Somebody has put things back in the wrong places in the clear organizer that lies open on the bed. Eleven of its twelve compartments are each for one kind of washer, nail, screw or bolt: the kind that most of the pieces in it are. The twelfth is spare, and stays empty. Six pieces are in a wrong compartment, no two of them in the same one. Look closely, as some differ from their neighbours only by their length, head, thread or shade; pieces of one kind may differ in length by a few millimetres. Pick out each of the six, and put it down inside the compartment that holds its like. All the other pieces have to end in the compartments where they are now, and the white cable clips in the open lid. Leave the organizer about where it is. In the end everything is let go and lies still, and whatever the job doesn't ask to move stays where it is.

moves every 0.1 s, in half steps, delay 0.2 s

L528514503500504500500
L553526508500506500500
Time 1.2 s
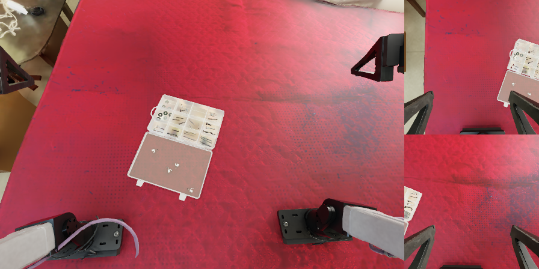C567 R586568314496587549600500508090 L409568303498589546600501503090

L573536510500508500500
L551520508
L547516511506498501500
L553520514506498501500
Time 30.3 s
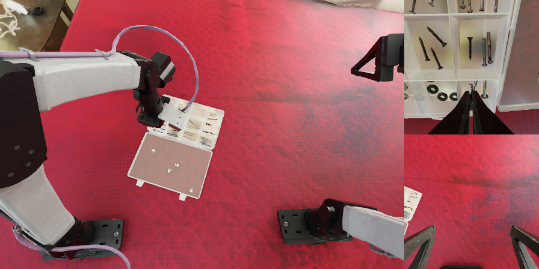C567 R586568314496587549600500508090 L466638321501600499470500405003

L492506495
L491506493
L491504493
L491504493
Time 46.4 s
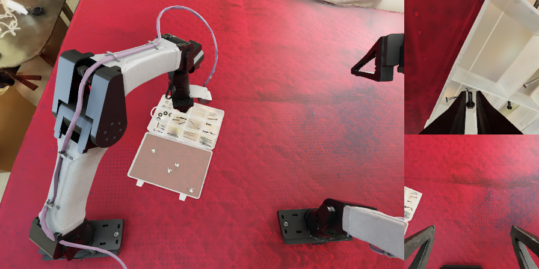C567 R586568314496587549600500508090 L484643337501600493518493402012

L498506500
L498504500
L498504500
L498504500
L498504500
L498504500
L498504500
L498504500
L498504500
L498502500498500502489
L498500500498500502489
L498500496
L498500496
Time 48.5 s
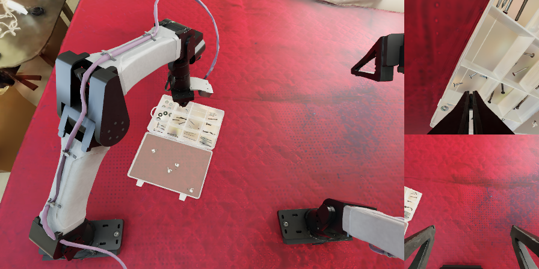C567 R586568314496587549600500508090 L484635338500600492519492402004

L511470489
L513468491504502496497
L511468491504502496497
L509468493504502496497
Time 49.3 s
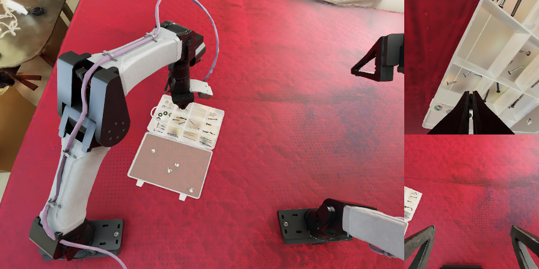C567 R586568314496587549600500508090 L483636336499599489520490403004

L506470505506500497497
L502484502
hold
L500508500
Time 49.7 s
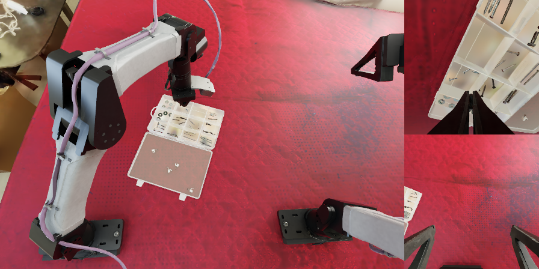C567 R586568314496587549600500508090 L485631336501600493519493402004

L500508500
L500508500
L500508502
L500508502
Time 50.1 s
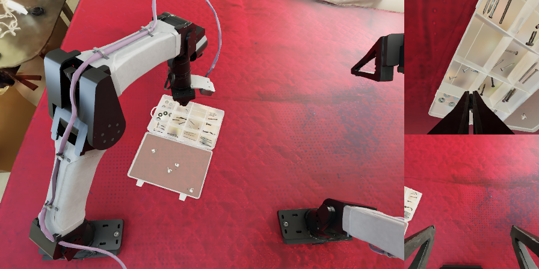C567 R586568314496587549600500508090 L485630336501600493519493402004

L500508502
L500510500
L498512498
L498512498
L498508498
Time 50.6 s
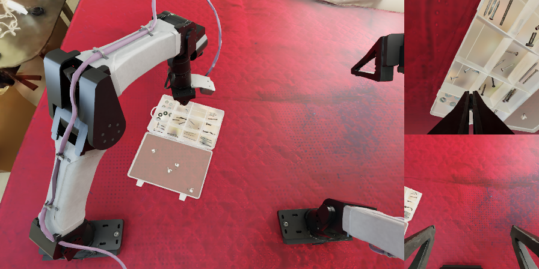C567 R586568314496587549600500508090 L485630336501600493519493402004

L498504500
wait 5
L518482486505500494497
L535462474511502489497
L557460458516502484497
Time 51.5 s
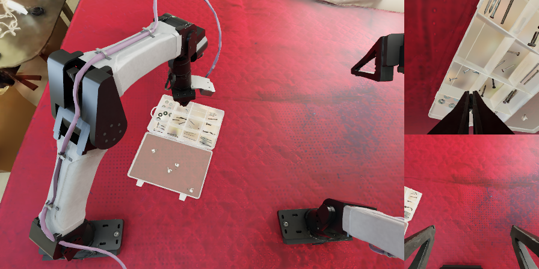C567 R586568314496587549600500508090 L485631336500600492520492402004

L579446460523500478497
L583446473525498475497
L587460475525496473497
L584474471521496474497
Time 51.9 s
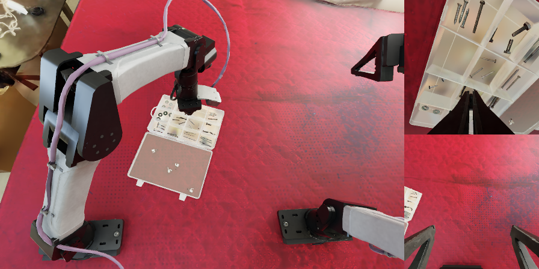C567 R586568314496587549600500508090 L491631327501600494517494402004

L578476472519496476497
L577486478523496472497
L568492483523494470497
L553490494521494472497
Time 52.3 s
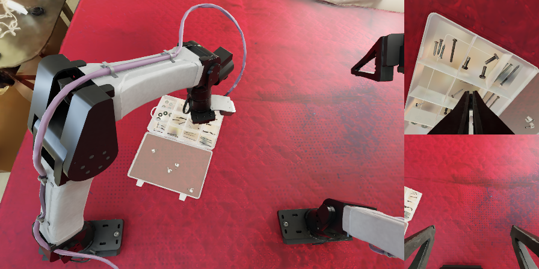C567 R586568314496587549600500508090 L502632320507600500516499401004

L545490513519496476497
L536490524517496478497
L526484523514496481497
L518490516512498485497
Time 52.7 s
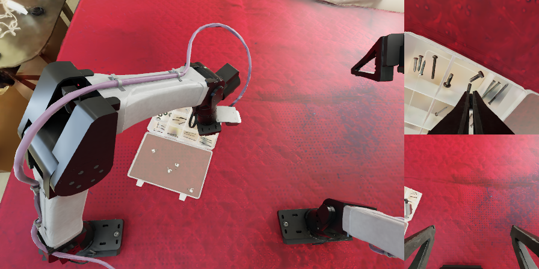C567 R586568314496587549600500508090 L507637315512599505517503401004

L517492514509498487497
L515494514507500489497
L515496514507500489497
L513498511507500491497
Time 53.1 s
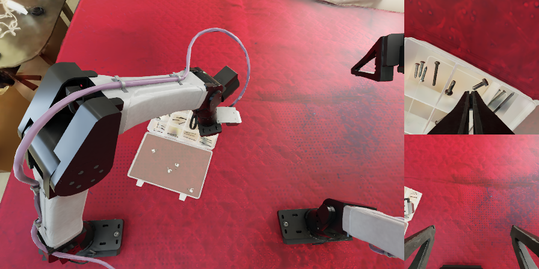C567 R586568314496587549600500508090 L508639316514599507518505402004

L511504509505500491497
L509506507505500492497
L509508507505500492497
L509506507503500492514
